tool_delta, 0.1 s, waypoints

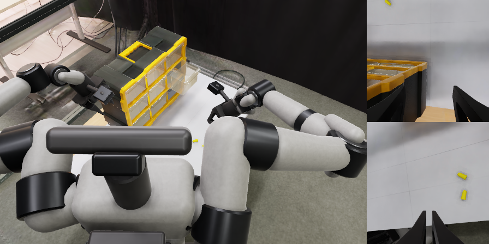R 101 777 621, -59 79 17, 65 33 69, 5. L -248 684 601, 42 91 1, -53 26 -81, 45. Camera 1004, 0 78 62, 100 0 0

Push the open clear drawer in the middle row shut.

R535537521507536543499 L481452477522510449501
